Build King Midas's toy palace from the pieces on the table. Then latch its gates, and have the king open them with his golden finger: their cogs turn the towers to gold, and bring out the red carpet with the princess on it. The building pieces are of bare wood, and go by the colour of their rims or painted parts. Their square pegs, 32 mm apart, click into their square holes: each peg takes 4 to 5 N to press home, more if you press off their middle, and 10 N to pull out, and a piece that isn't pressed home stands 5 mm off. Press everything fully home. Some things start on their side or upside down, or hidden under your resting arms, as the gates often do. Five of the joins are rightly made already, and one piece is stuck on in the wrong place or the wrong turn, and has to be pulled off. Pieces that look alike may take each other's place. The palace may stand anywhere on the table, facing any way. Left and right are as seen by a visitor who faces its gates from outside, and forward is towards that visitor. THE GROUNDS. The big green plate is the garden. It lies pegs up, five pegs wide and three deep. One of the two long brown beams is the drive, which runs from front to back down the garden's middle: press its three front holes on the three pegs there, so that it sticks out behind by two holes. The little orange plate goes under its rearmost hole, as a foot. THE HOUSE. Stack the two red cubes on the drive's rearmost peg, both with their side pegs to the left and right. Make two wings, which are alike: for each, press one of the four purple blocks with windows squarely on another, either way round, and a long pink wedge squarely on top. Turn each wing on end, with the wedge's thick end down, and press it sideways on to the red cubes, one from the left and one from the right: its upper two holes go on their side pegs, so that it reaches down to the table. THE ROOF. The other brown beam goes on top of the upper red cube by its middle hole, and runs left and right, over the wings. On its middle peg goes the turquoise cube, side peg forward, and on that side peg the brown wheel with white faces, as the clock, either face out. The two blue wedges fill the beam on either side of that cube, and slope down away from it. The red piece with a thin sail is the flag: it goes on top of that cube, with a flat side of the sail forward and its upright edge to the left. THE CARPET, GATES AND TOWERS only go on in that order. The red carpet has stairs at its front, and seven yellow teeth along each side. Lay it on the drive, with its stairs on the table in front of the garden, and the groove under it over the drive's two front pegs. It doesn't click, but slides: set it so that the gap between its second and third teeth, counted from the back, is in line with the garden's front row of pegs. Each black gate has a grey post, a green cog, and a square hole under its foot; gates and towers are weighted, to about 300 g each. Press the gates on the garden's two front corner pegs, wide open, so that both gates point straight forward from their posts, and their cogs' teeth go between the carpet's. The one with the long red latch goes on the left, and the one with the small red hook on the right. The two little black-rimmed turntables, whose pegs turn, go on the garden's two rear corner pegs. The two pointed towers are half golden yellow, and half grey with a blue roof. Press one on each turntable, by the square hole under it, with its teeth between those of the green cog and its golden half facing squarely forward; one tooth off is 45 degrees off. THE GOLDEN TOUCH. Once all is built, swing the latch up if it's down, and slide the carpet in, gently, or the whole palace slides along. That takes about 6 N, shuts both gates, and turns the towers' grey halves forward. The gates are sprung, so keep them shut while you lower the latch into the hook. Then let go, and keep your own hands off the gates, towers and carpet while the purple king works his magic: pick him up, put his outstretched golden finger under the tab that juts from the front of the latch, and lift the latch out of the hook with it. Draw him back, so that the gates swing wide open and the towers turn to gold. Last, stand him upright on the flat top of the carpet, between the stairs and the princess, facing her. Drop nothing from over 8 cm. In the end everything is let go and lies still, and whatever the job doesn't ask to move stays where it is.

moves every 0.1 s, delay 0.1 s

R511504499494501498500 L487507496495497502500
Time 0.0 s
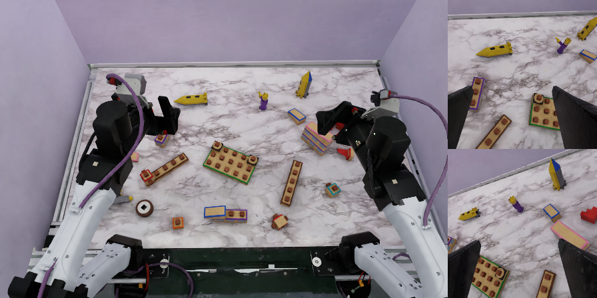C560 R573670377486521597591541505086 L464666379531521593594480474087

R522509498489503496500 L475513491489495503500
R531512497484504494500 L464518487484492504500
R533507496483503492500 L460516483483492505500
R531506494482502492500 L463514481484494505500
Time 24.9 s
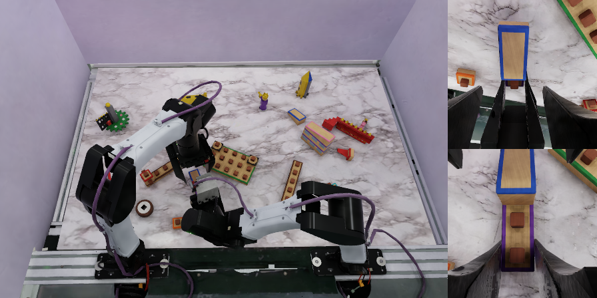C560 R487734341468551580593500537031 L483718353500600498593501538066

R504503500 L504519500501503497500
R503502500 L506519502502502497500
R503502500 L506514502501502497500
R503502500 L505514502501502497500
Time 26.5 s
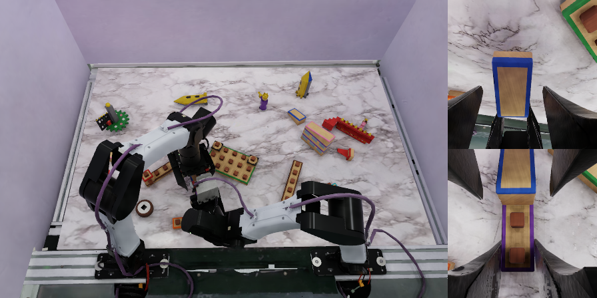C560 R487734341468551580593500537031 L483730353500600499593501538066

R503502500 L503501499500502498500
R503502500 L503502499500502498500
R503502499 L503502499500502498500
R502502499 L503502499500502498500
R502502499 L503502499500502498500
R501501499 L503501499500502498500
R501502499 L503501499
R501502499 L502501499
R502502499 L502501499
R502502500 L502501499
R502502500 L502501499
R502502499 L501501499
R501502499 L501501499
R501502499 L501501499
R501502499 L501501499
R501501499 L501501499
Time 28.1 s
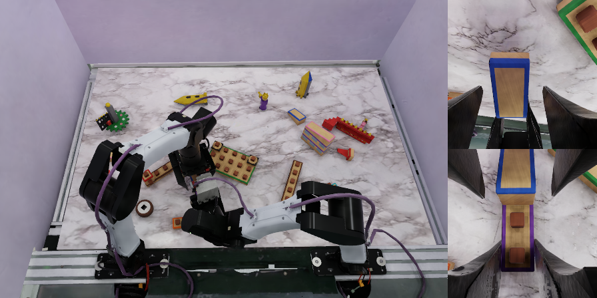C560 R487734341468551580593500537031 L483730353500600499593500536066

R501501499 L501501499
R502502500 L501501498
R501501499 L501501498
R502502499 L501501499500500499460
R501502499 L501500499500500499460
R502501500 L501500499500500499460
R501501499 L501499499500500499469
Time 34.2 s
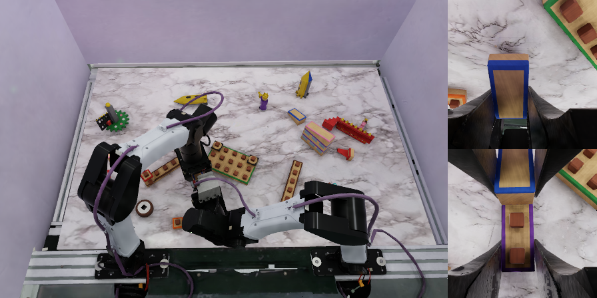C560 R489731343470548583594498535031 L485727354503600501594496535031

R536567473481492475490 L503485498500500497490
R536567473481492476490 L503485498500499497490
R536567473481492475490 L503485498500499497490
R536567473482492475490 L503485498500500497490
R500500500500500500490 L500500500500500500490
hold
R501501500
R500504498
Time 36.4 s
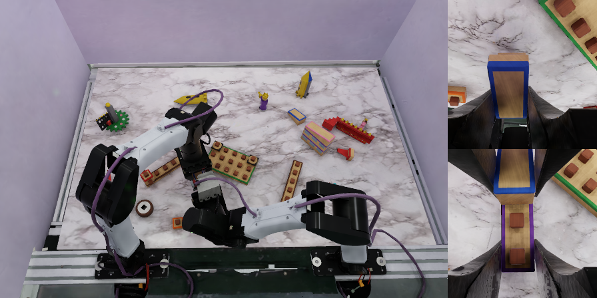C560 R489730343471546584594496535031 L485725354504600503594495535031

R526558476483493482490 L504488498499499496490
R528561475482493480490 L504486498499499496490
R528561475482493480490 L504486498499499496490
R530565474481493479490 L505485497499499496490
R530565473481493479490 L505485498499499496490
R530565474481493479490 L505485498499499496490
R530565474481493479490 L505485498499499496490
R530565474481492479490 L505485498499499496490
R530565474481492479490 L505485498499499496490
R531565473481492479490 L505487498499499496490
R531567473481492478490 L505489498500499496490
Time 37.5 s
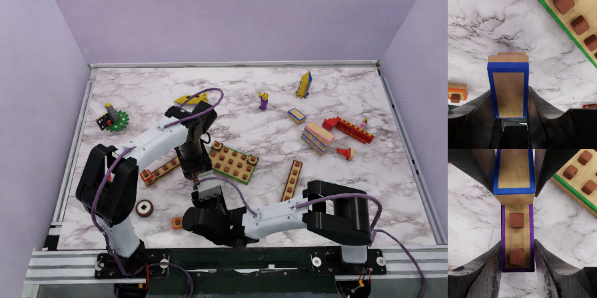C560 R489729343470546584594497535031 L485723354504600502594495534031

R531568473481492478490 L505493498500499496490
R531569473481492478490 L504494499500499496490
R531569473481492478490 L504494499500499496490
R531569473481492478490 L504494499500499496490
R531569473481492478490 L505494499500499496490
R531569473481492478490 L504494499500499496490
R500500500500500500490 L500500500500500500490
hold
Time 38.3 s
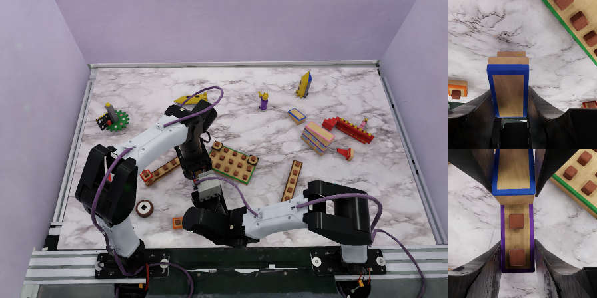C560 R489729343470546584594497534031 L485722354504600501594495534031

R500502499
R498507496497499500490 L498506498
R497511495495498500490 L497511497498499502490
R497511494495498500490 L497512497498499502490
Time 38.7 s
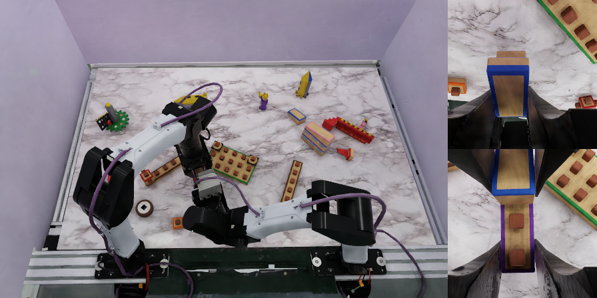C560 R490726344471543586594495534031 L486719355507600504594493533031

R497511494495498500490 L497512498498499502490
R498515492494498499490 L498511497498499502490
R500519491493498498490 L498511497
R502522490492497497490 L498510497
R503526488491497496490 L499509497498499501490
R505529487490496495490 L499508497
R507533486489496493490 L500507497
R508536485488496492490 L500507498498499500490
R510540483487496491490 L500506498
R511544482486495490490 L501505498499498499490
R513547480485495489490 L501504498
R515551479484494488490 L502504498
R516555478483494487490 L502503498499498498490
R518558476482493485490 L503502498499498498490
R519562475481493484490 L503501498499498497490
R521565473480493483490 L504501498499498497490
R521565473480493483490 L504501498499498497490
R521565474480493483490 L503501498499498497490
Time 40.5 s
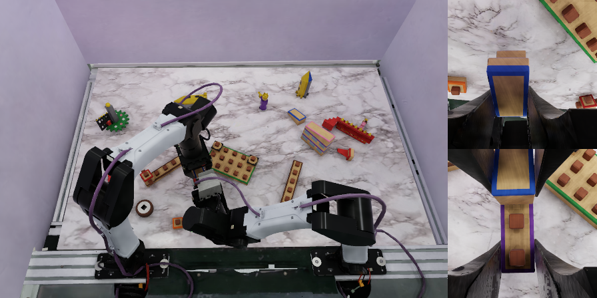C560 R490726344471543586594496534031 L486719354507600503594493533031

R521565474480493484490 L503501499500498497490
R521564474480492484490 L503501499500498497490
R521565474480492484490 L503501499500498497490
R521564474481492483490 L503501499500498497490
R521564473481492484490 L503501499500498497490
R521564473481492484490 L503501499500498497490
R521564474481492483490 L503501499500498498490
R522568473480492482490 L504500500500498498490
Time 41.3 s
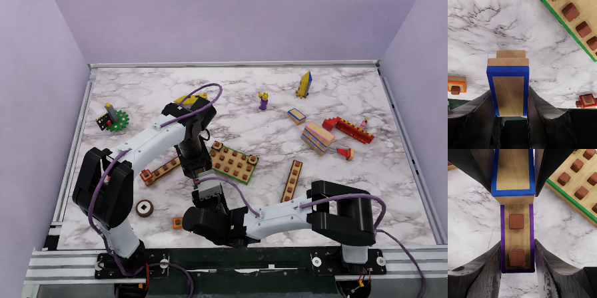C560 R490726344471544585594496534031 L486719354507600503594492533031

R522567473480492483490 L504500501
R522567473480492483490 L504500501
R522567474480492483490 L504499501
R522567474480492483490 L504500501
R522567473480492483490 L503500501
R522567473480492483490 L503500501
R522567473480492483490 L503500501
R522567474480492483490 L503500501
R522567473480492483490 L503500501
R522567473480492483490 L503500501
R522566473480492483490 L503500501
R522566474480492483490 L503500502
R522566474480492483490 L503499502
R500500500500500500490 L500500500500500500490
hold
R500502499
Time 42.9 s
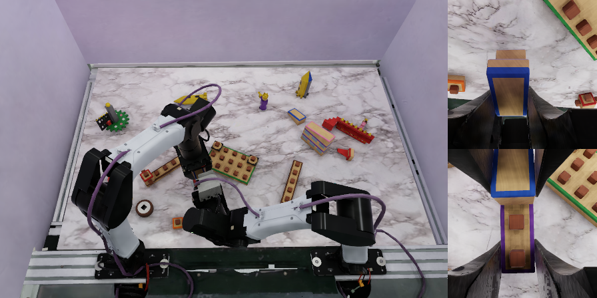C560 R490726344472543586594494534031 L486718354509600503594491534031

R499506497497499501490 L499504499
R497508496496499502490 L499509499497500502490
R497508495495499502490 L499509499497500503490
R497508495495499502490 L498509499497500503490
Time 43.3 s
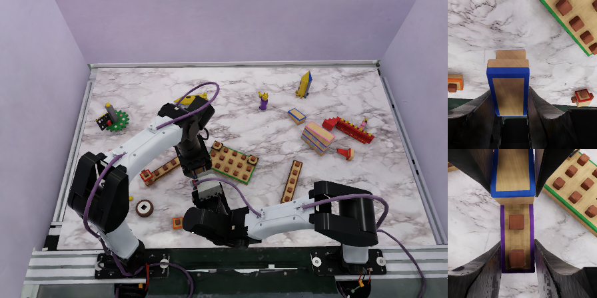C560 R491725344472542586594492534031 L487717354511599505593488534031

R497507495495499502490 L498509499497500503490
R496506495495500502490 L497509499497500503490
R496505495495500503490 L497509499497500504490
R495504495496500503490 L496510499497501504490
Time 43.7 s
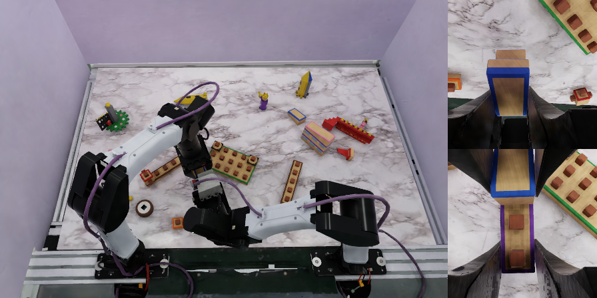C560 R491724344473542586593491534031 L487716354512599505593487534031

R494504495496500504490 L496510500497500504490
R494504496496500504490 L495510500498500505490
R494504497496500504490 L495510500498500505490
R494504497496500504490 L495510500498500505490
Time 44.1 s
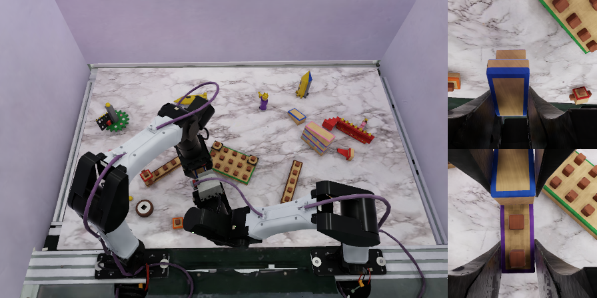C560 R492724344473543586593490534031 L488716353513599504593487534031

R493504496496500504490 L495510500498501505490
R493504496496500504490 L495510500498501505490
R493504496496500504490 L495510500498500505490
R493504497496500504490 L495510500498500505490
R492500498497501506490 L494512500497501506490
R491496499497501507490 L493513499497500506490
R490494500498502508490 L492513499497500507490
R490494500498502509490 L492513499497501507490
R489491500499502510490 L491514499497501507490
R488488501499502511490 L491515499497501508490
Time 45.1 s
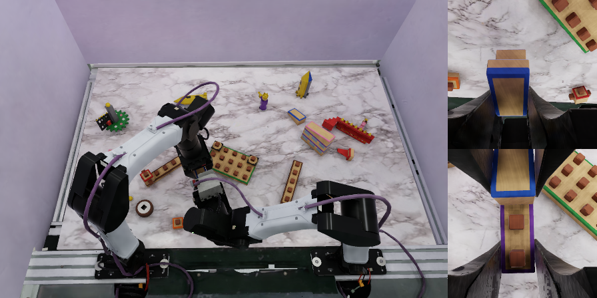C560 R492724344473543586593489534031 L488716353513599504593486534031

R487486502500503512490 L490516499497501508490
R487484503500503513490 L489517498496501508490
R487484502500503512490 L489517498496501508490
R487485502500503512490 L489517498497501508490
R487485502500503512490 L489517498496501508490
R487485503500503512490 L489517498497501509490
R487484503500503512490 L489517499497501509490
R487485502500503512490 L489517499497501509490
R487485503500503512490 L489517499497501509490
R487485503500503512490 L489517499497501509490
R487485502500503512490 L489517498497501509490
R487485502500503512490 L489517499497501508490
R487485503500503512490 L489516499497501508490
R487485503500503512490 L489516499497501508490
R487485502500503512490 L489516499497501508490
R487485502500503512490 L489516498497501508490
R487485503500503512490 L489516499497501508490
R487484503500503512490 L489515499497501508490
R486483503501503513490 L489514499498501508490
R486483503501503513490 L489514499498501508490
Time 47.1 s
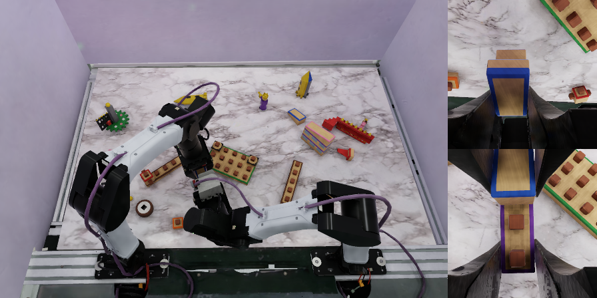C560 R492725343473544586593489534031 L488717353513599503593487534031

R486483503501503513490 L489514499498501508490
R486483504501503513490 L489514499498501508490
R486483504501503513490 L489514499498501508490
R486483503501503513490 L489514499498501508490
R486483504501503513490 L489514499498501508490
R486482504501504513490 L489512500499501508490
R486481505502504513490 L490510501500502507490
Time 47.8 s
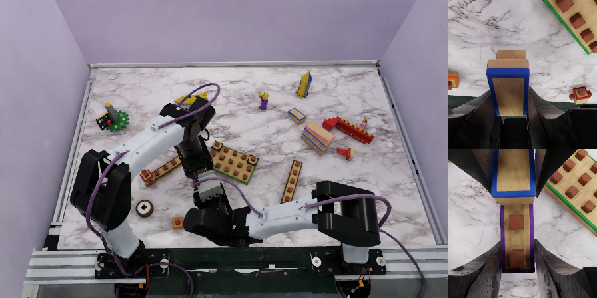C560 R492725343473545585593489536031 L488718353512599501593488536031

R486479506503505513490 L491508501501502506490
R486478507504505513490 L491507502501502506490
R486478507504505513490 L491506502501502506490
R488484505502504511490 L491506502501503506490
R490490502500503509490 L491506502502503505490
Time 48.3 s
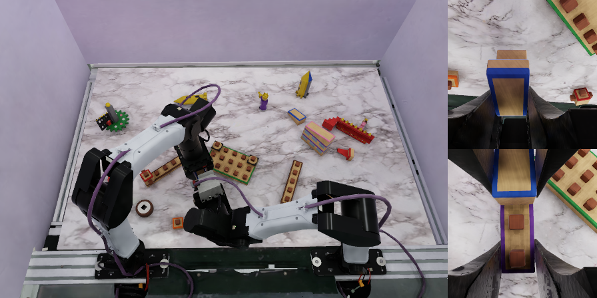C560 R492726342473547584593490536031 L488719352512599499593489536031

R492496500499501506490 L491506502502503505490
R494501498498500504490 L491505502502503505490
R494501499498500504521 L491505502502503505490
R493500499498501504521 L491505503502503505490
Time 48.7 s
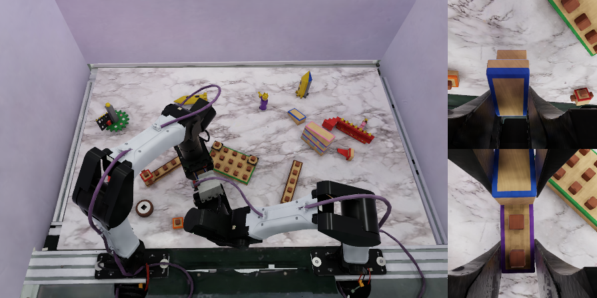C560 R492726342472547584593490536031 L488719352511599499593490537031

R493499499498501505520 L491504503503503505490
R489496500499501507500 L493504505504503504490
R487494501499501509500 L493504505504503504490
R487494501499501509500 L493504505504503504490
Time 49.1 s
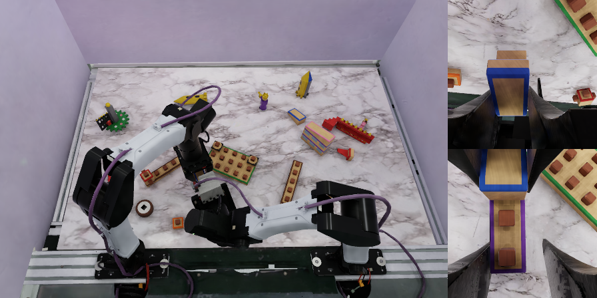C560 R494728342474549583592487537051 L487719351510599497593492537031

R487494501499501509500 L493504506504503504490
R487494501499501509500 L494504506504503504490
R487494501499501509500 L493504506504503504490
R487494501500501508500 L494504506504503504490
R488493501500501508500 L494504506504503503490
R487485498500501508500 L494503506504503503490
R487478494500501508500 L494503506504503503490
R487469490500501508500 L494503506504503503490
R487461488500501508500 L494503506504503503490
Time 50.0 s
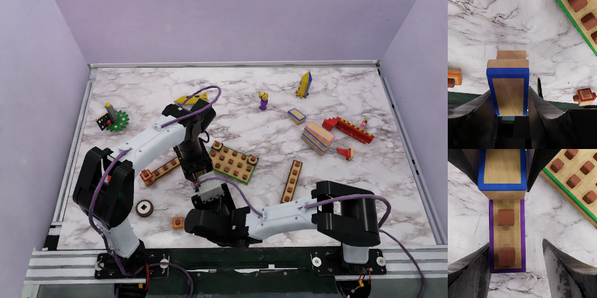C560 R494728341474550583592487536051 L487719351510599497593492537031

R488451485500501509500 L494504507505503504490
R489442485501502511500 L494504507505503504490
R493433488502503513500 L499503508506507499490
R498429491502503513500 L505502508507511493490
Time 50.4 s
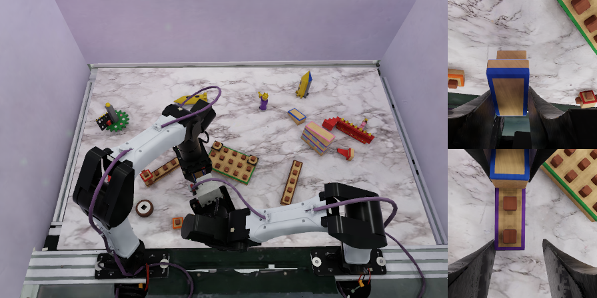C560 R494722336474553581591485538051 L486720351508600498593493536031

R500436495503504513500 L508501509507512491490
R504436499502504514513 L513498512509514486490
R507438502502504514513 L519494514511516482490
R503448502502504514510 L519492512510514483490
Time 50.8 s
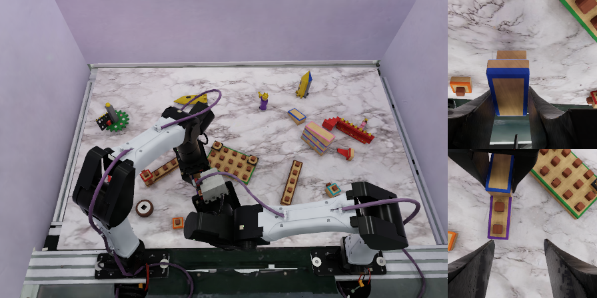C560 R497710334474552581592488538059 L485722351510599498596491527031

R505445505502504516500 L519489512512514482490
R508443508502504517500 L520487513513515482490
R510444510502504517500 L519487513512514482490
R514442513500503519500 L520486514513515482490
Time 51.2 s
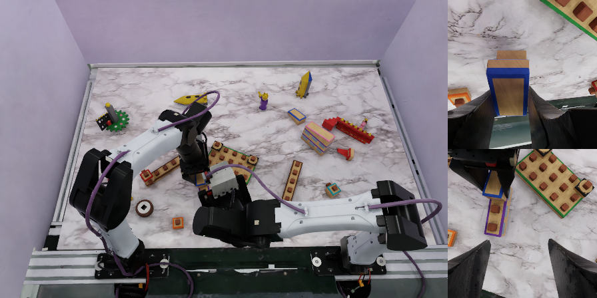C560 R502700334472551581593491537064 L488723352520598500597480515031

R518445517497503520500 L520486514513515482490
R520450518496502520500 L520486512514515482490
R516459518492497522500 L521484513516517480490
R511467517489493523500 L522483515518519479490
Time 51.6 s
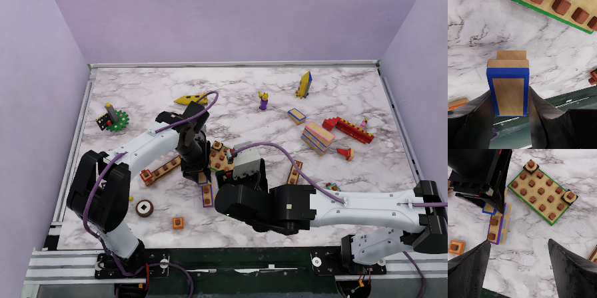C560 R510686339469549581594505533064 L490722353530595503595470502031

R501472517488488525500 L523481516519521478490
R489469515489484529500 L524479517521522477490
R480464512493480531500 L524478516522522477490
R476458511497478533500 L524477516523522477490
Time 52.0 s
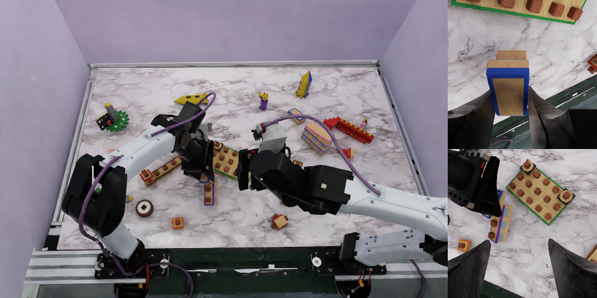C560 R518684346459555573591523534064 L493722354543590506589458484031

R476450510502476534500 L524475516524522477490
R477444509506475535500 L524474517525522477490
R480438507512474534500 L523473516526522478490
R483433505516473533500 L522471515527522478490
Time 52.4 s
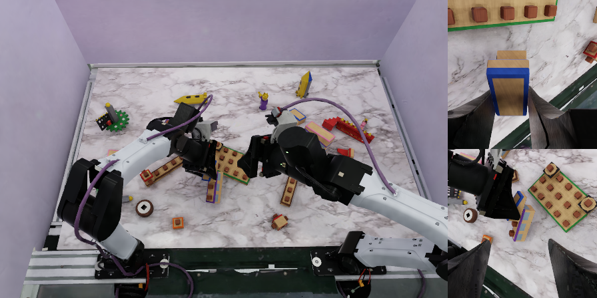C560 R518681351439549562579544543064 L495720356556582509579450463031

R487432503520473531500 L522470515528522478490
R491430501524473529500 L521468514528522478490
R496432498527473527500 L521468514529522479490
R500433494530473524500 L520467513529522479490
